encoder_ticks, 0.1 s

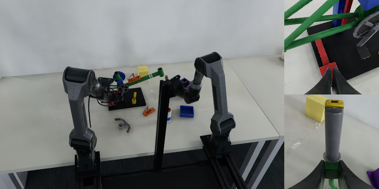R joints 20 116 -30 4 -57 -16, 403 -170 64, 88 24 -41, 36 -90 26, 16. L joints -22 94 -32 2 -10 -3, 337 171 83, 63 -23 -75, -34 -94 0, 0. Camera -688 184 1000, 74 -13 -66, -16 -99 2
2273,3365,1711,2094,1396,1867,16,1802,3115,1687,2074,1934,2019,0

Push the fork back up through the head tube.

2296,3373,1707,2126,1387,1851,0,1802,3115,1687,2074,1934,2019,0
